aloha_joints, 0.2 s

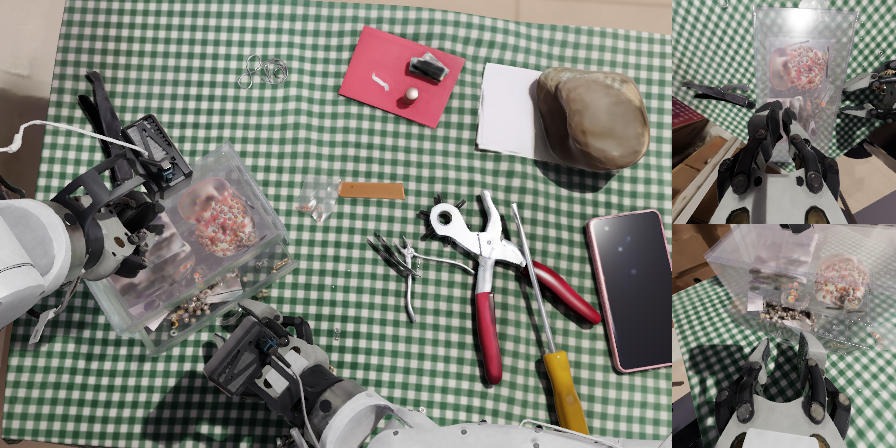R joints -50 -61 -15 -97 -45 34 -6, 255 99 29, 53 74 -42, 81 -59 0, 38. L joints 77 -42 -59 -118 46 -10 -65, 342 185 104, 28 -32 -90, -76 -65 -1, 0. Camera 215 -13 941, 17 1 -99, 7 -100 0
[1.342, -0.725, -1.027, -2.062, 0.808, -0.169, -1.133, 0.00, -0.868, -1.068, -0.270, -1.687, -0.780, 0.593, -0.097, 0.32]

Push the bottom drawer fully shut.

[1.344, -0.725, -1.024, -2.059, 0.806, -0.171, -1.138, 0.00, -0.854, -1.093, -0.255, -1.659, -0.770, 0.580, -0.086, 0.33]
